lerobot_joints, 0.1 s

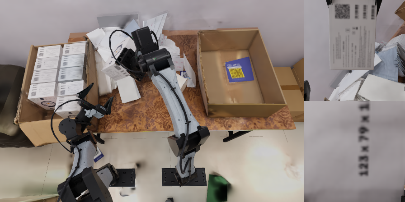R joints 23 111 130 -68 -26 58, 408 86 338, 37 63 -68, -26 -64 -73, 73. L joints 29 69 22 61 59 33, 327 186 274, 85 -51 12, -29 -65 -70, 98. Camera 15 -30 881, 41 1 -91, -1 -100 -1
{"right_j1.pos": 23.4, "right_j2.pos": 111.3, "right_j3.pos": 129.7, "right_j4.pos": -67.7, "right_j5.pos": -25.8, "right_j6.pos": 57.6, "right_grip.pos": 75, "left_j1.pos": 28.9, "left_j2.pos": 69.4, "left_j3.pos": 22.2, "left_j4.pos": 61.1, "left_j5.pos": 59.0, "left_j6.pos": 33.0, "left_grip.pos": 99}

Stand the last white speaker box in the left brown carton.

{"right_j1.pos": 23.4, "right_j2.pos": 111.3, "right_j3.pos": 129.7, "right_j4.pos": -67.7, "right_j5.pos": -25.8, "right_j6.pos": 57.6, "right_grip.pos": 34, "left_j1.pos": 28.9, "left_j2.pos": 68.8, "left_j3.pos": 22.3, "left_j4.pos": 63.0, "left_j5.pos": 58.7, "left_j6.pos": 33.5, "left_grip.pos": 100}
